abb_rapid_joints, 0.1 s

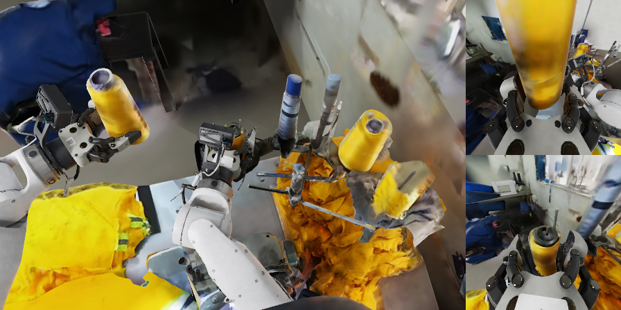R joints -53 -110 66 -68 -111 55 22, 625 -89 332, 89 -45 -5, -46 -89 0, 87. L joints 27 -55 -53 -67 24 -51 -18, 607 121 472, 42 -91 0, -91 -42 0, 73. Camera 167 18 1061, 48 -11 -87, -22 -98 0
T_ROB_R: MoveAbsJ [-53.5,-109.7,65.7,-68.0,-111.0,54.9,21.6], vmax, fine, tool0;
T_ROB_R: g_MoveTo 86.7;
T_ROB_L: MoveAbsJ [26.8,-54.7,-53.4,-66.8,23.7,-50.8,-18.3], vmax, fine, tool0;
T_ROB_L: g_MoveTo 73.5;

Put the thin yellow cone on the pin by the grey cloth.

T_ROB_R: g_MoveTo 83.1;
T_ROB_L: g_MoveTo 32.6;
